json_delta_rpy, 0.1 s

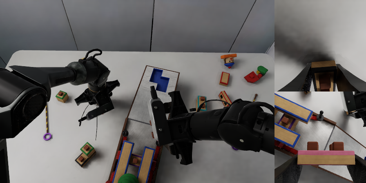R 192 -56 189, 35 48 -80, 87 16 47, 63. L 386 156 23, 21 13 -97, -54 84 -1, 31. Camera -35 5 665, 58 1 -81, 1 -100 0

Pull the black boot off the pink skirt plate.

{"right": {"grip": 0.53}, "left": {"position": {"x": -0.1, "y": 0.2, "z": -0.3}, "grip": 0.18}}
